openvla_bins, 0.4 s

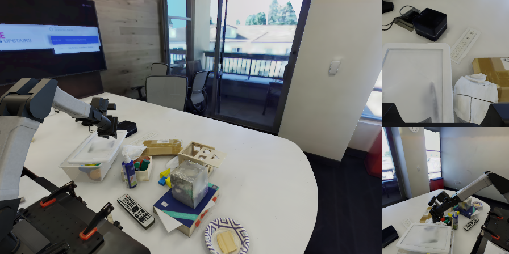R -412 55 960, -2 27 96, 100 -1 2, 38. Camera 654, 0 -90 -44

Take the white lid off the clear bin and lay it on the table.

131 136 149 130 128 128 134
